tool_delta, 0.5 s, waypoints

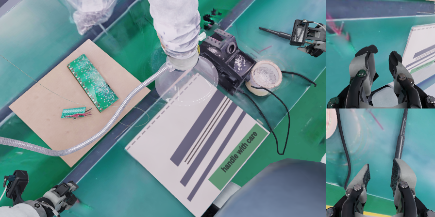R 443 839 481, -34 88 34, 21 -28 94, 34. L -249 832 27, 26 88 40, 51 -48 71, 18. Camera 945, 0 95 30, 100 0 0

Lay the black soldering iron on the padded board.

R486558569508487518501 L500500500500500500499
